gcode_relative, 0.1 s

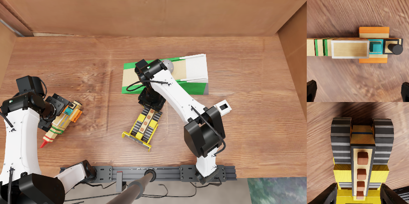R 270 -21 127, -25 11 -96, -45 -89 1, 42. L 242 368 157, 14 20 -97, 87 -49 3, 87. Camera 53 -33 850, 33 0 -95, -1 -100 0

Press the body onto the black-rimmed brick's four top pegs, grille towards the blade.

T1 G91 G1 X-1.4 Y-0.9 Z-1.6 A-0.3 B0.3 C0.0 S41.7
T2 G91 G1 X-0.5 Y2.4 Z-3.1 A0.2 B0.0 C0.1 S87.6
